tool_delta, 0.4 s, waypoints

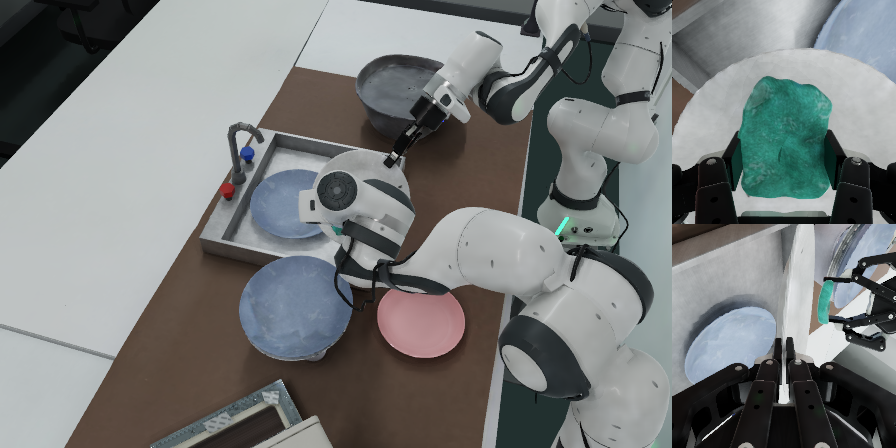R 124 952 964, -60 68 -43, -24 -66 -71, 6. L 27 1011 847, 8 84 54, -72 -33 61, 57. Camera 1192, 0 77 63, 100 0 0

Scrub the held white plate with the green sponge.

R500501500499500499494 L493510509499496499460
